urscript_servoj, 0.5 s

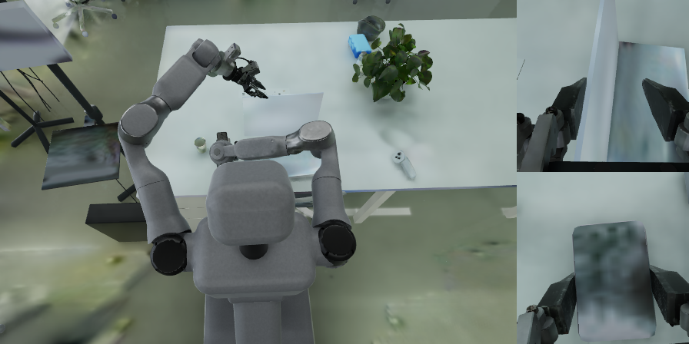R joints -154 -85 102 86 149 -3 68, 515 119 24, 43 5 -90, 10 -99 0, 60. L joints 129 74 -95 -52 -81 24 60, 647 -63 322, 8 -70 -71, -99 -16 5, 50. Camera -164 -6 1192, 46 -2 -89, -4 -100 0
servoj([-2.6813, -1.4823, 1.7833, 1.4976, 2.5960, -0.0549, 1.1891]) # right
rq_move(81) # right
servoj([2.2577, 1.2909, -1.6614, -0.9023, -1.4151, 0.4262, 1.0516]) # left
rq_move(111) # left

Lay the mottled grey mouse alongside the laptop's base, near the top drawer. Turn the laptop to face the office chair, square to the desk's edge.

servoj([-2.6885, -1.4828, 1.7826, 1.4932, 2.5906, -0.0543, 1.1872]) # right
rq_move(202) # right
servoj([2.2372, 1.2540, -1.6601, -0.9483, -1.4117, 0.4292, 1.0482]) # left
rq_move(112) # left
